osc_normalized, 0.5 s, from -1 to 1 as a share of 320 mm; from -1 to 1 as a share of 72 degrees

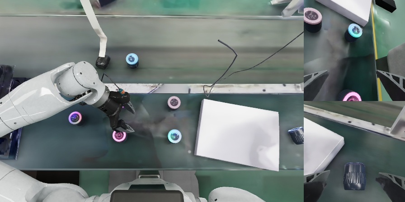R 206 -663 123, 60 22 -77, 34 -94 0, 78. L 264 67 161, -33 -56 -76, -91 -4 42, 79. Camera 150 -7 847, 27 0 -96, 1 -100 0

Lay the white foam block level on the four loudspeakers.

[0.000, 0.000, 0.000, 0.000, 0.000, 0.000, -1.00, 0.040, -0.364, -0.086, -0.054, -0.144, -0.125, -1.00]
